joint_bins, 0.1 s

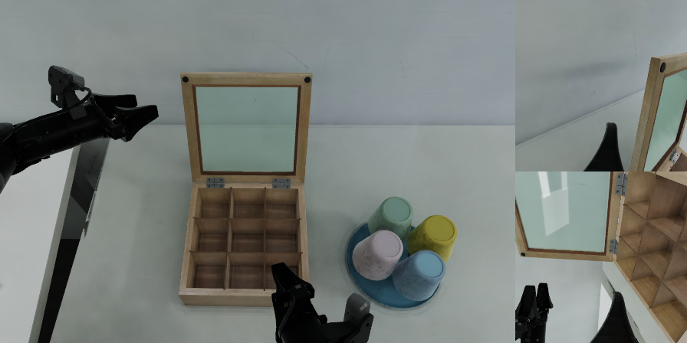R joints 95 87 -33 93 -64 52, 181 -27 168, 88 30 -36, -37 -1 -93, 59. L joints 13 102 -73 92 -63 -92, 463 207 265, 60 -75 -27, -67 -66 35, 69. Camera 3 5 763, 55 0 -84, -1 -100 -1

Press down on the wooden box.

128 128 128 129 129 127 153 128 128 128 128 128 128 178
